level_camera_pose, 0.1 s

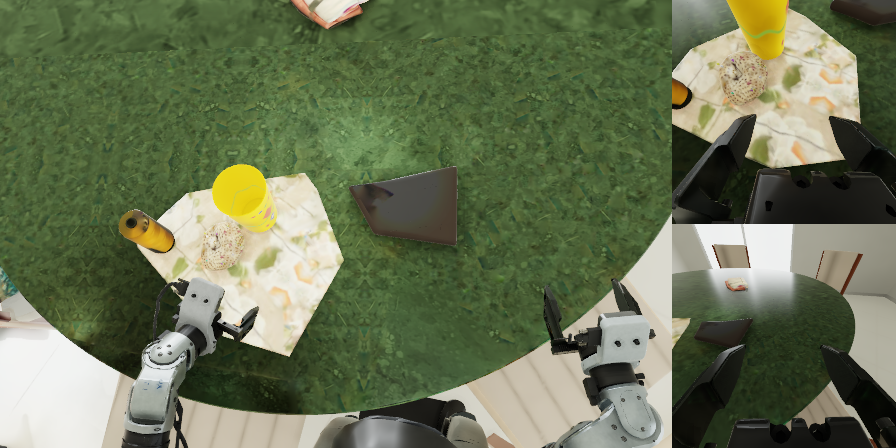R 255 707 115, -8 26 96, 100 2 8, 82. L -261 806 124, 30 73 62, 91 -2 -42, 81. Camera 866, -11 95 30, 99 11 0
R564677279492526596600502508082 L435701281530573562591498458081

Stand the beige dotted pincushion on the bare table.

L430700284528571565592500460082
